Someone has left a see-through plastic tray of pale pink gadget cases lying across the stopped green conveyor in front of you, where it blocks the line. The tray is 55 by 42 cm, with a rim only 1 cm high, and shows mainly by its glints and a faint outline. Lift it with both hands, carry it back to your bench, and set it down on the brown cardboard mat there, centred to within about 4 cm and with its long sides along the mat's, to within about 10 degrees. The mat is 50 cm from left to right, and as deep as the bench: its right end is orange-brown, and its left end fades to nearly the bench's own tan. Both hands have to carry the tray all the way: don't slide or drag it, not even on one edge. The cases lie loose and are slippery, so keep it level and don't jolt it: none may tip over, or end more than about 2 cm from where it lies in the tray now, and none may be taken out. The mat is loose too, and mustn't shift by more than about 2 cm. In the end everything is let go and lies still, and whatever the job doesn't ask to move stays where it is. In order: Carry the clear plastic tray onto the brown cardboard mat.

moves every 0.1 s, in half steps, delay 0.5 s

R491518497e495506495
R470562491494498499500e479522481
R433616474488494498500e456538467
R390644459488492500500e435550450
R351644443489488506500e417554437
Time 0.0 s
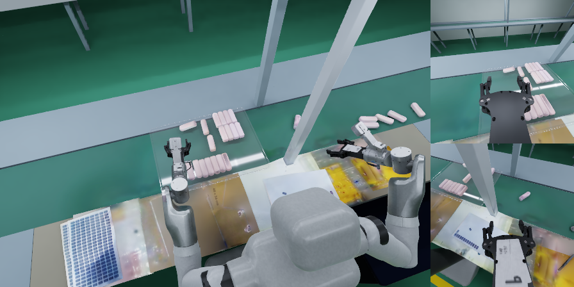C557 R631735397448560561576500565070e664739290 L462732401485525596599501515070e480757272

R321618432493484509500e406550434
R311576434500486514500e403540437
R322534440505488517500e407528442
R356504453507490517500e424516456
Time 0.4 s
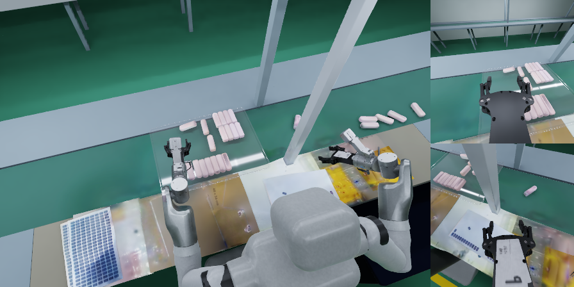C557 R623751395449563558575501566070e658744286 L462732401485525596599501515070e480757272

R408492470504494513500e451508472
R459494486501498506500e480502487
R489498496
hold
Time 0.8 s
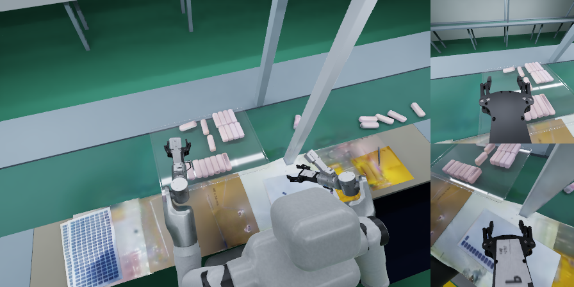C557 R590772384441562552570506571070e641753274 L462732401485525596599501515070e480757272

hold
hold
R496498503e498500500
R490498514503502504500e495504507
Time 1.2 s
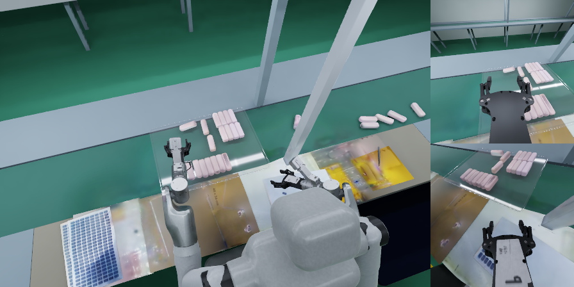C557 R574771379435556552567509574070e632755270 L462732401485525596599501515070e480757272

R481496530503504508500e495508519
R471498543504506510500e493514532
R462498555504506512500e493516544
R456498564504508512500e491518554
R451498573504510512500e490518564
R444498578502510512500e488516573
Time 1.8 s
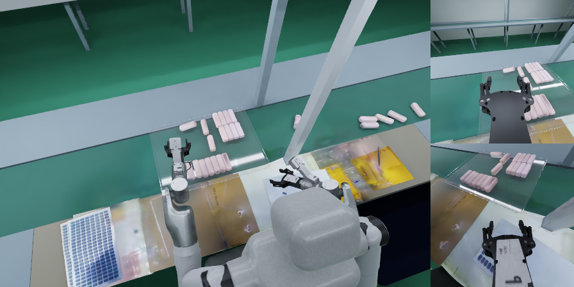C557 R573771380435554553567509573070e631755271 L462732401485525596599501515070e480757272

R440502581502510510500e487514581
R439504583499512506500e486510585
R443510582496514503500e484504590
R447512584496514501500e483498592
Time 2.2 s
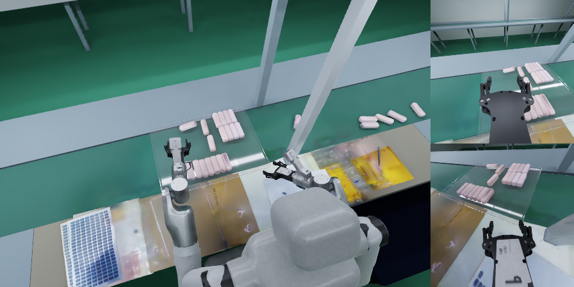C557 R566770392435548559571513569070e629758280 L462732401485525596599501515070e480757272

R454516580495516497500e483492592
R464520579494518491500e485486594
R474522575494518487500e485480592
R488522573495518483500e486474587
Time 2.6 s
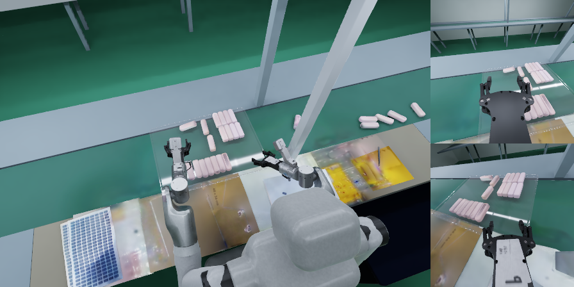C557 R554771408438544565577518561070e627761295 L462732401485525596599501515070e480757272

R501520571495520481500e487470583
R517518566494522479500e488468577
R528512562496522476500e489466569
R536508557498520478500e490466560
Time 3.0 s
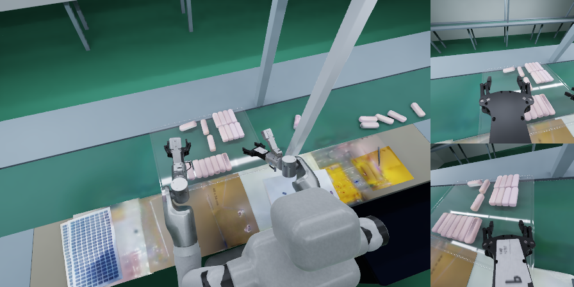C557 R546776424449549570585518550070e623759313 L462732401485525596599501515070e480757272

R539504550499518480500e492466552
R543502542499518480500e495470545
R538496534499516484500e496474537
R531494525500512488500e496480527
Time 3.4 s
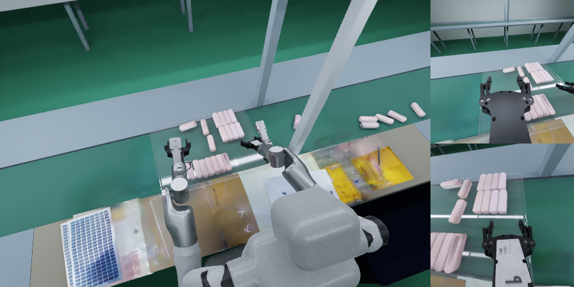C557 R548781437467559574593508535070e620753328 L462732401485525596599501515070e480757272

R521496517501506492500e498488514
R510498509e499494506
R505500503
R505500503
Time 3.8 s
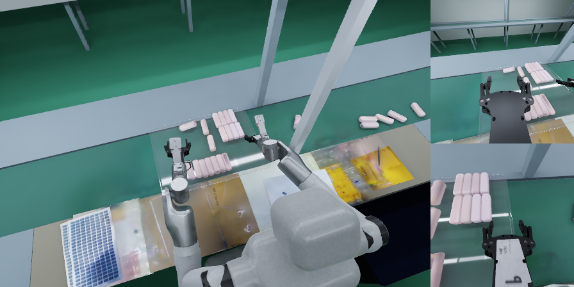C557 R556782446486563576597495522070e619748338 L462732401485525596599501515070e480757272

R504502501
R504502501
hold
hold
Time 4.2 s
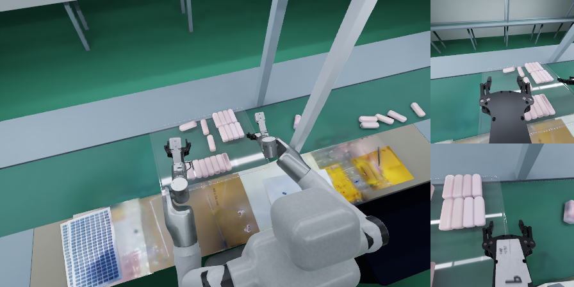C557 R558781448492563577598491518070e618745341 L462732401485525596599501515070e480757272

hold
hold
L495508505e498500502
L483528517496498499500e493496507
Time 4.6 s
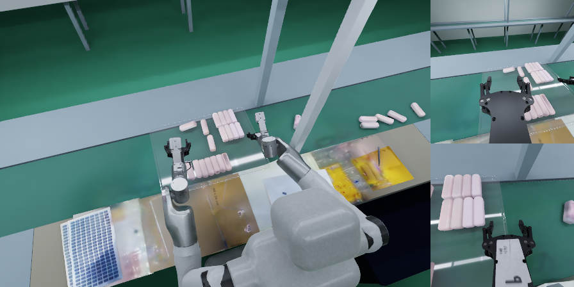C557 R559781449492564577598490518070e619745341 L462732401485525596599501515070e480757272

L464558530489496498500e486492516
L448582541485494496500e482490523
L432602544483494495500e478486526
L421614539483492495500e476484528
L414620530481490495500e474482529
L414618522481490495500e474482529
L417604512483490497500e476482526
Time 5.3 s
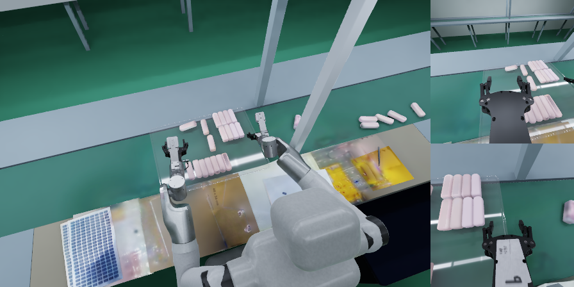C557 R559781449492564577598490518070e619745341 L457740405484529594599501517070e479756274

L427590502486490498500e479484522
L443568497489492498500e484486517
L465542498493494497500e490492512
L486516500e495496507
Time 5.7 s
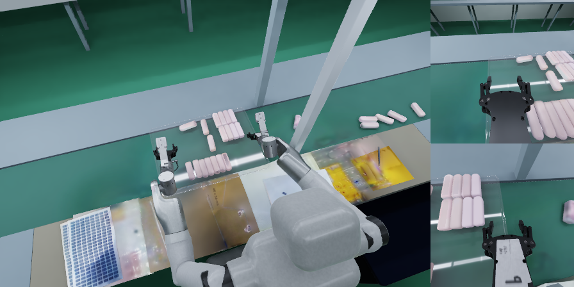C557 R559781449492564577598490518070e619745341 L441763412480541589597499522070e474754279

hold
hold
hold
hold
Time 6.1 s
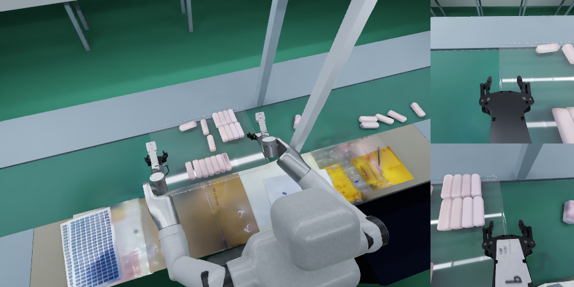C557 R559781449492564577598490518070e619745341 L428779413475549583596500529070e471751283

R498502502500500502460 L498502500500500500460
R499504506498498502460 L498504500500500500460
R501506506498498500470 L498506498500502500471
R501504508500498500489 L498508498500502500490
R499504506 L498508498
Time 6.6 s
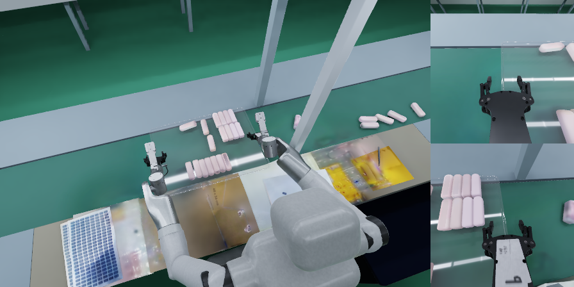C557 R559781449492564577598490518070e619745341 L427780413475550583596500529070e470750284

R501504506500498502500 L500508500
R499504506 L500508500
R501504506498498502500 L500508500
R499504504 L500508500
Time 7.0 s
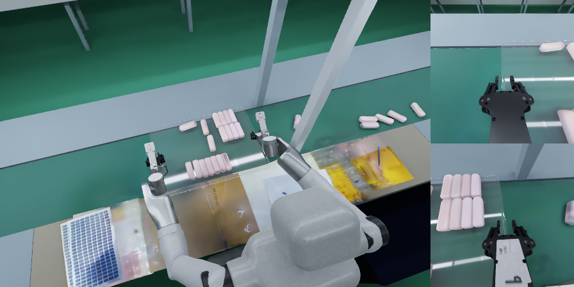C557 R559782450491564576598491519031e619745341 L426781413475550583596500529031e470750284

R501506506 L500510500
R501506506 L500510500
R499506504500498502500 L500510500
R498504502 L500508500
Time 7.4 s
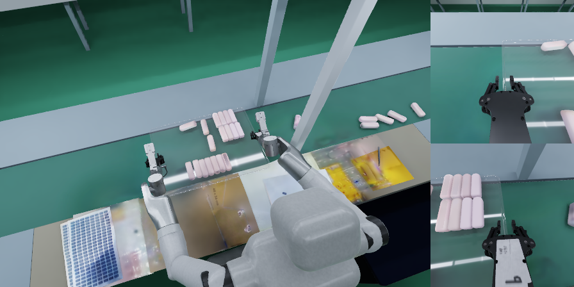C557 R559783451489564576598493521030e619744342 L426782413475550583596500529030e470750283

R502506502 L502508500
R500506502 L502508500
R498508500 L502510500
R498506500 L504512499
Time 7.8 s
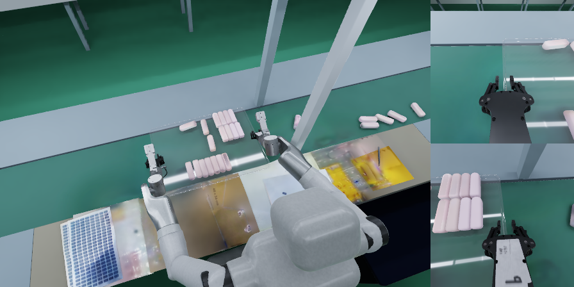C557 R559785452487564576597494521030e619744342 L426784412475550583596500529030e470750283

R496506499 L504512499
R496504499 L504510499
R496506499 L504510499
R496508499 L504510501
